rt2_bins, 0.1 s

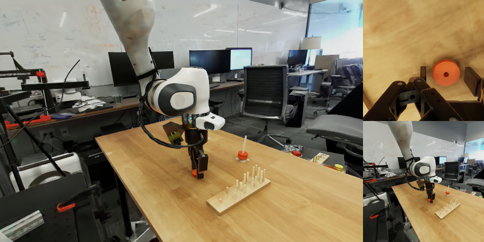R 529 80 14, -1 0 -100, 31 95 0, 53. Camera 212 -358 371, 49 82 -30, 84 -53 -6

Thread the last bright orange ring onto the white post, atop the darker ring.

0 128 128 128 128 128 128 218
